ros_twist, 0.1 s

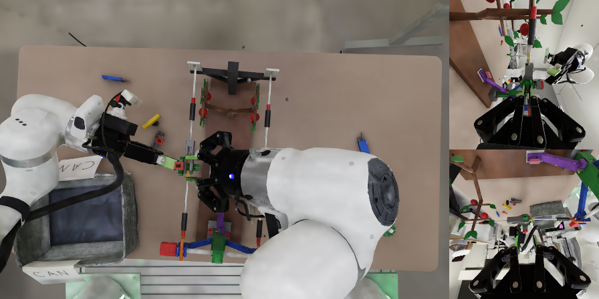R 433 63 281, 5 67 -74, -100 5 -2, 37. L 441 119 208, -35 -93 3, 0 4 100, 10. Camera 455 -8 852, 2 2 -100, -1 -100 -2

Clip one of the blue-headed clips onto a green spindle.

right_twist: {linear: {x: 0.000, y: -0.148, z: -0.018}, angular: {x: -0.27, y: -0.32, z: 0.43}}
right_gripper: {position: 0.037}
left_twist: {linear: {x: 0.000, y: 0.000, z: 0.000}, angular: {x: 0.00, y: 0.00, z: 0.00}}
left_gripper: {position: 0.000}
